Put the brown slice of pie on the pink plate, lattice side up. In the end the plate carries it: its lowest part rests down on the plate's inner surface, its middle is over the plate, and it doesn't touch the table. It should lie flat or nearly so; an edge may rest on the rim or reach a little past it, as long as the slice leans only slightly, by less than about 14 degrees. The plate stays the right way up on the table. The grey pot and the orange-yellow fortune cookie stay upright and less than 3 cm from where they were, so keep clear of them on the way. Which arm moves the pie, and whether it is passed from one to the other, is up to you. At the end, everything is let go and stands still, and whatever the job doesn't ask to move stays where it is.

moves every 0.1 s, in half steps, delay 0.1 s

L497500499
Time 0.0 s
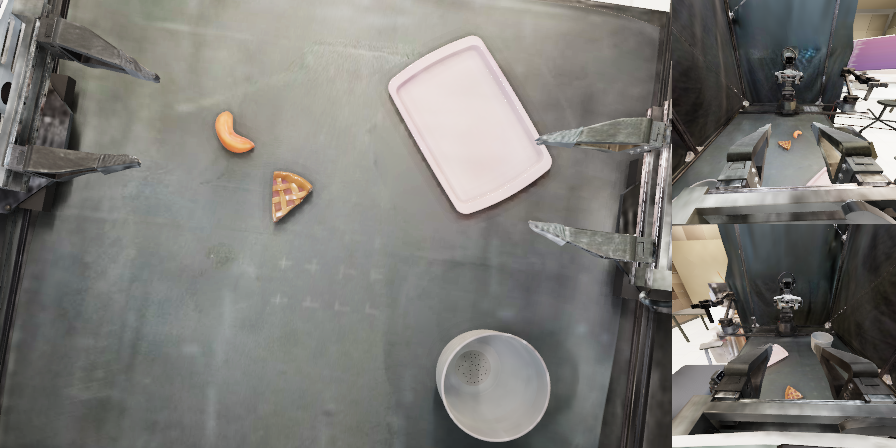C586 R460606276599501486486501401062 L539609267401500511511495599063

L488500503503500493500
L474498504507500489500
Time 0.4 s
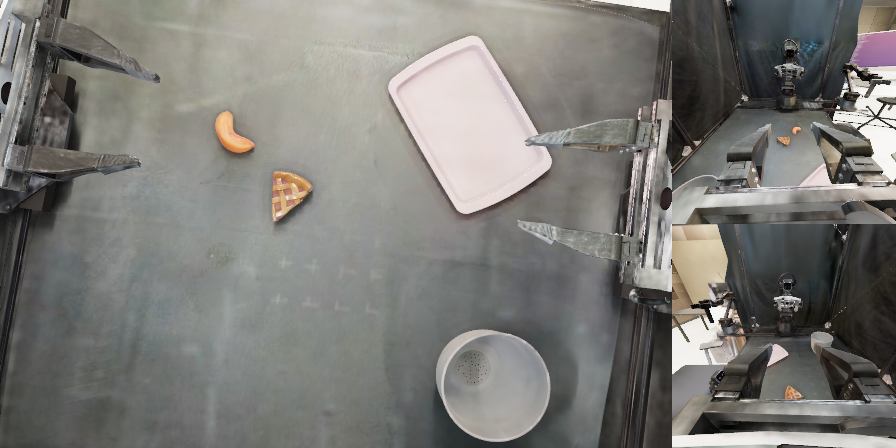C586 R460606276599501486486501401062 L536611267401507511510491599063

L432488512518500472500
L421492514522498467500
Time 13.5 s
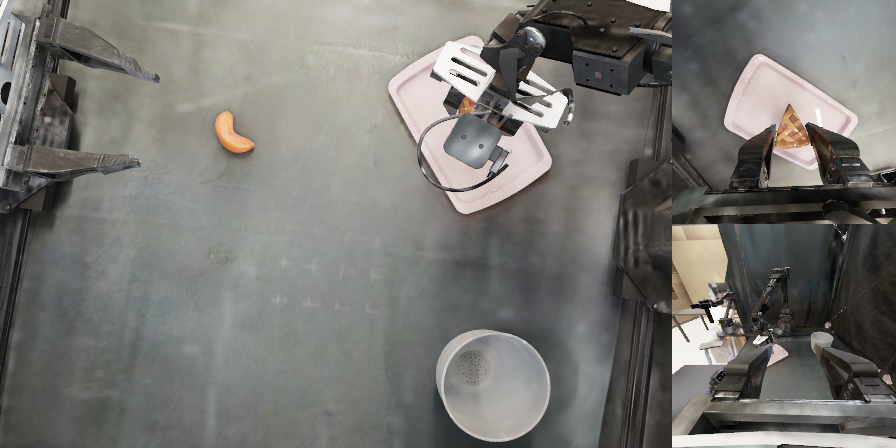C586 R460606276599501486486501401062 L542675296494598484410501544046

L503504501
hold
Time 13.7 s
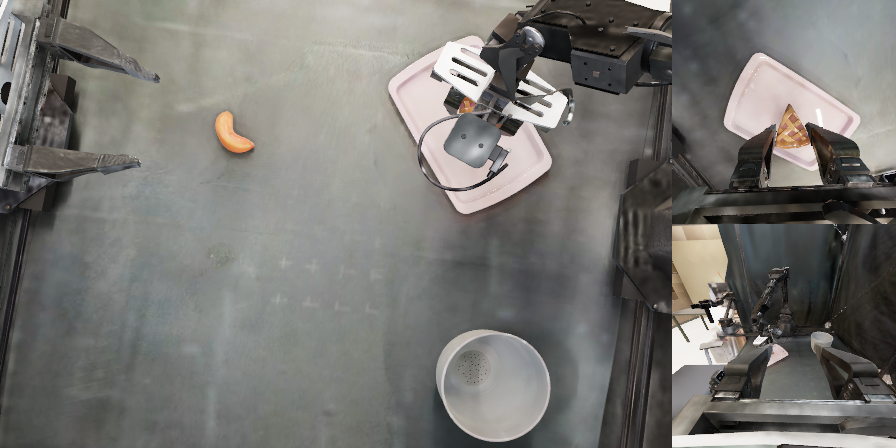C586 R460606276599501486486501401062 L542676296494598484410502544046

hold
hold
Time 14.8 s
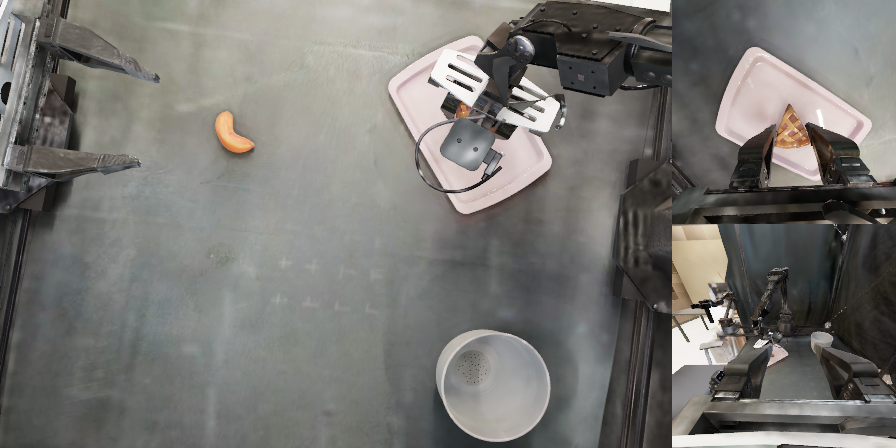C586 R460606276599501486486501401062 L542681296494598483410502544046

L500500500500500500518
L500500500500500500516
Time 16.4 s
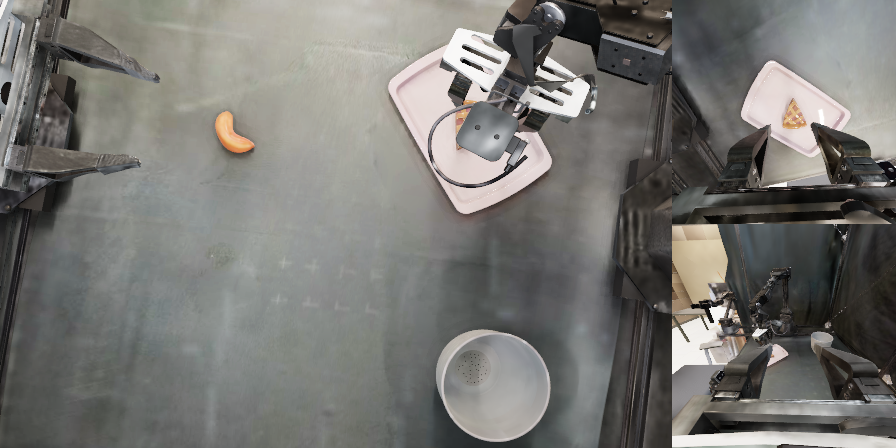C586 R460606276599501486486501401062 L543664295497598481409505542062

L488480507503502505500
L488480507503502505500
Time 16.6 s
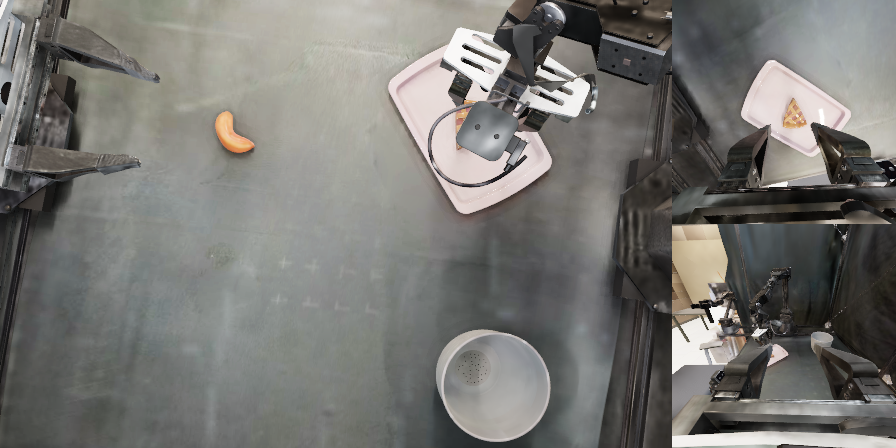C586 R460606276599501486486501401062 L543664295497598482410505542062

L492486505
L496492505
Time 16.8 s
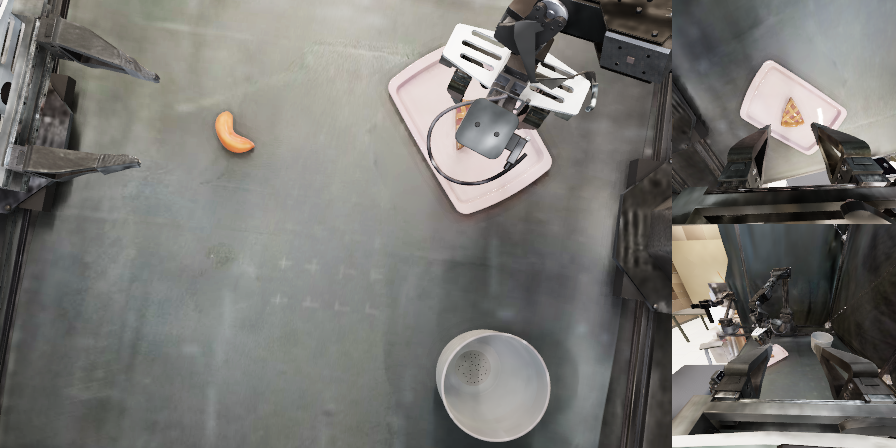C586 R460606276599501486486501401062 L542663295496598482410504543062

L498496504
hold
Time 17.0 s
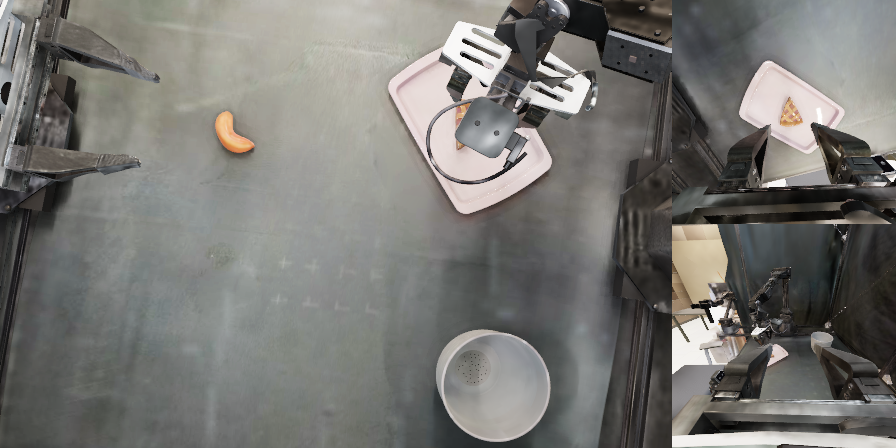C586 R460606276599501486486501401062 L542662296495598483410503543062

hold
hold
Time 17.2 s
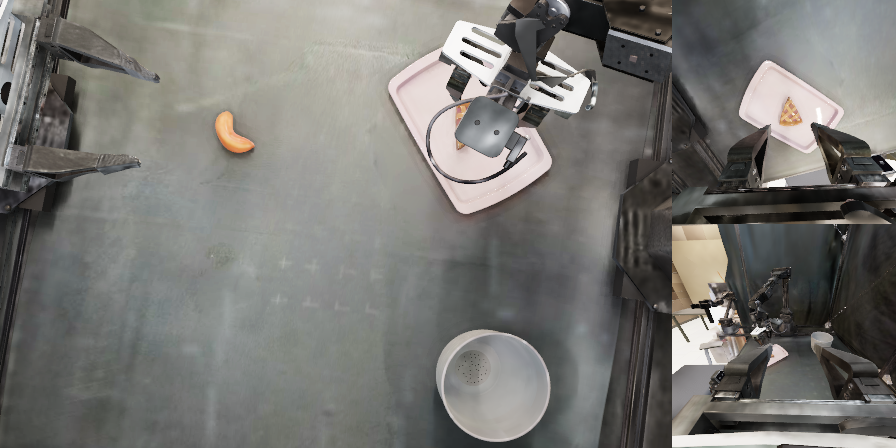C586 R460606276599501486486501401062 L542662296495598483410503543062

hold
hold
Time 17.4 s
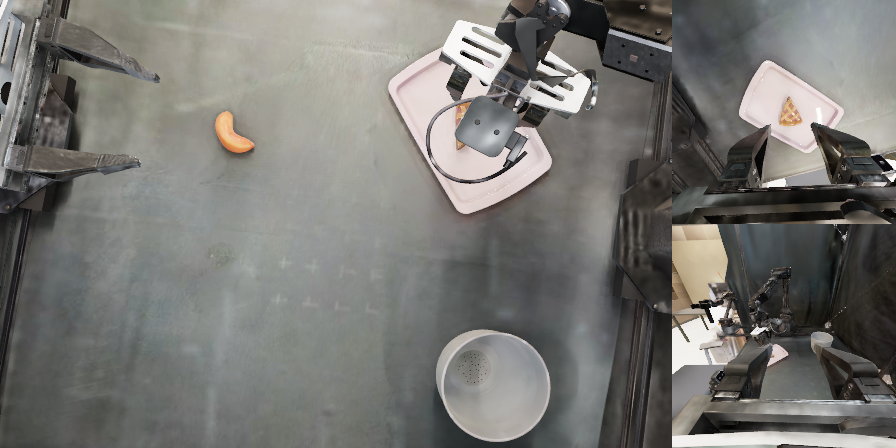C586 R460606276599501486486501401062 L542662296495598483410503543062

hold
hold
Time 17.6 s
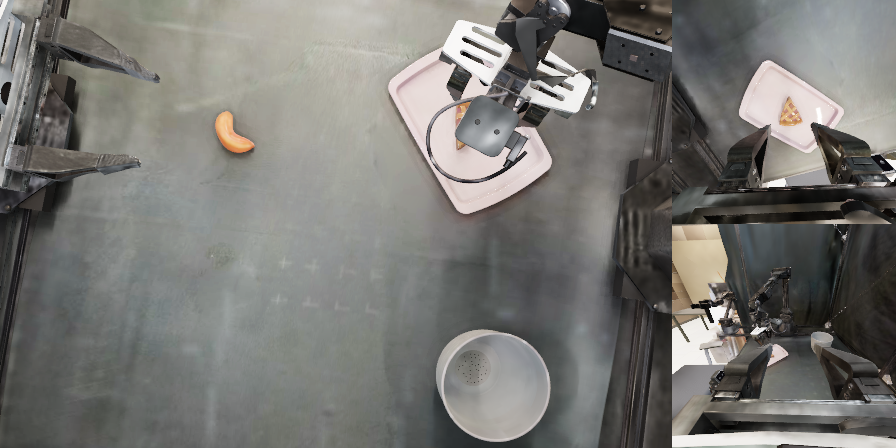C586 R460606276599501486486501401062 L542662296495598483410503543062

hold
hold
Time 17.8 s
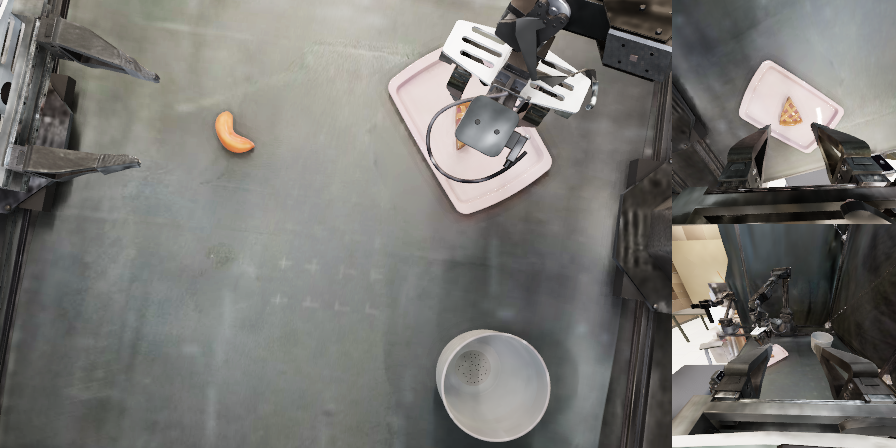C586 R460606276599501486486501401062 L542662296495598483410503543062

hold
hold
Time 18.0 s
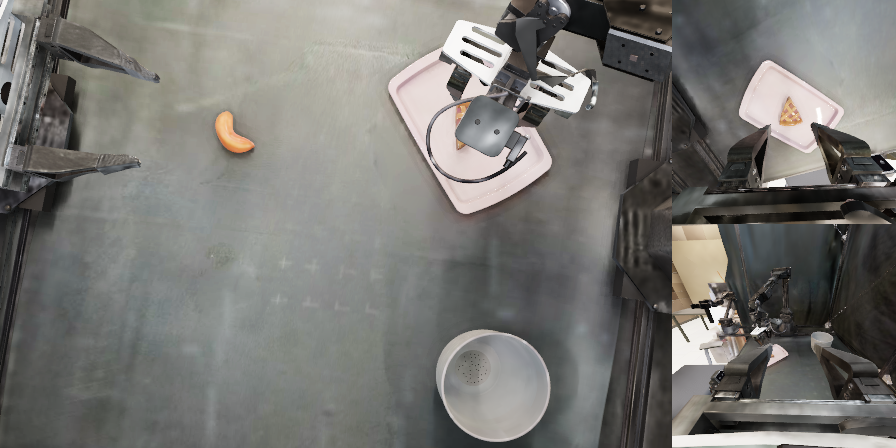C586 R460606276599501486486501401062 L542662296495598483410503543062

hold
hold
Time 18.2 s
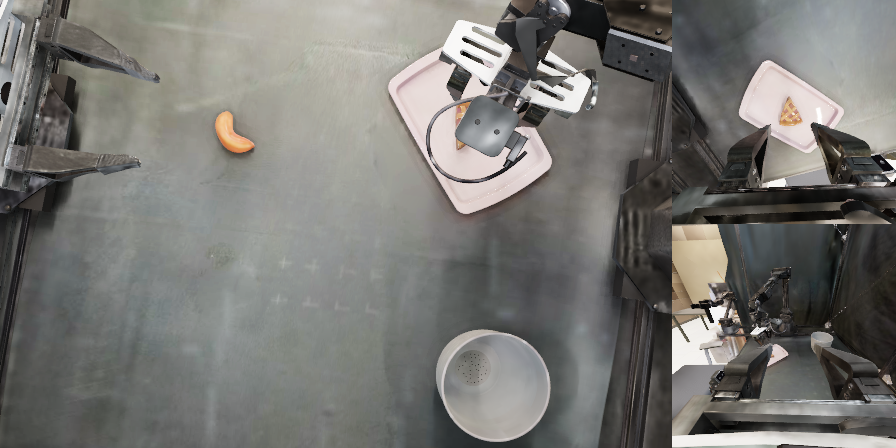C586 R460606276599501486486501401062 L542662296495598483410503543062

done
